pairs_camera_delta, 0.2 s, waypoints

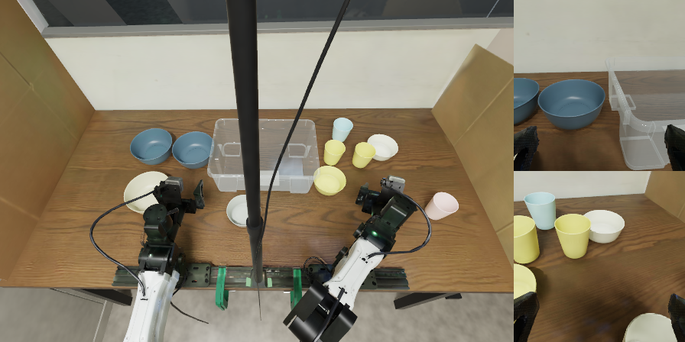R 392 60 822, 35 -53 78, 94 23 -27, 93. L -221 36 823, 14 -77 62, 99 8 -12, 93. Camera 882, -2 -56 -83

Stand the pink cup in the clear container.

R: position x=+99 y=-4 z=-6 rotation rx=-10.5 ry=+0.4 rz=+23.1
